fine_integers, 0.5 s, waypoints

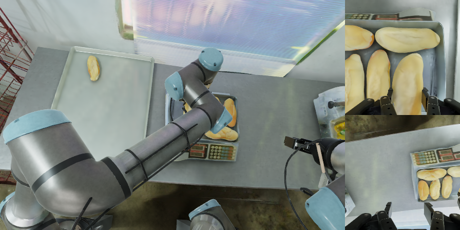R 359 -419 419, 45 -7 -89, 13 99 -1, 61. L 575 -131 179, 0 0 -100, -3 100 0, 51. Camera 165 26 972, 40 -9 -91, 6 -99 13
35898,-41938,41860,1681,26618,-548,6080,57451,-13123,17947,-507,31405,19,5079

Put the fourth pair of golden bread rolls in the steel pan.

35909,-41948,41848,1681,26615,-536,6096,57383,-13112,14802,-538,31415,37,5032
